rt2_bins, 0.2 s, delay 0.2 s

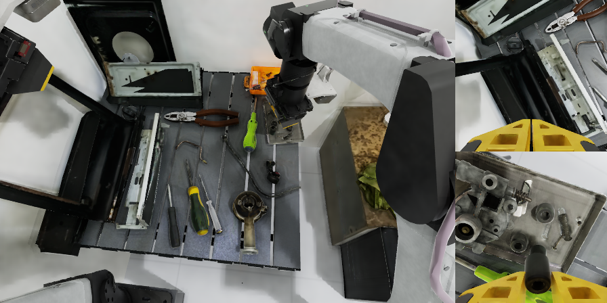R 406 -56 66, 6 4 -100, -89 -46 -7, 15. L 281 290 311, 45 -5 -89, -39 -91 -15, 0. Camera 55 2 558, 46 10 -88, 11 -99 -6

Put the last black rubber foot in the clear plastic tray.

0 130 128 125 127 131 128 228 128 128 128 128 128 128 255
